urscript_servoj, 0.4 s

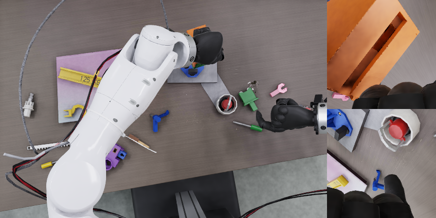R joints -74 -11 48 -98 -101 -34 -50, 367 -270 162, -1 16 -99, -29 -94 -15, 51, tips -3 -110 201, 4 -178 198, -3 -123 118, 10 -123 107, 23 -120 99. L joints 1 -84 17 -49 67 -41 25, 572 -91 250, 21 4 -98, 15 -99 -1, 52, tips -35 109 200, -30 173 200, -27 122 116, -12 121 111, 6 120 104. Camera 347 50 1167, 8 -1 -100, -16 -99 0
servoj([-1.2935, -0.1915, 0.8433, -1.7178, -1.7557, -0.5941, -0.8681]) # right
rq_move(115) # right
set_thumb([-0.003, -0.110, 0.201]) # right
set_index([0.004, -0.178, 0.198]) # right
set_middle([-0.003, -0.123, 0.118]) # right
set_ring([0.010, -0.123, 0.107]) # right
set_little([0.023, -0.120, 0.099]) # right
servoj([0.0214, -1.4669, 0.2970, -0.8480, 1.1725, -0.7145, 0.4440]) # left
rq_move(109) # left
set_thumb([-0.035, 0.109, 0.200]) # left
set_index([-0.030, 0.173, 0.200]) # left
set_middle([-0.027, 0.122, 0.116]) # left
set_ring([-0.012, 0.121, 0.111]) # left
set_little([0.006, 0.120, 0.104]) # left

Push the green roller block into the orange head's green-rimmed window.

servoj([-1.2282, -0.3392, 0.7573, -1.5340, -2.1525, -0.3930, -1.1266]) # right
rq_move(118) # right
set_little([0.024, -0.120, 0.099]) # right
rq_move(227) # left
set_thumb([-0.036, 0.110, 0.200]) # left
set_index([-0.031, 0.174, 0.200]) # left
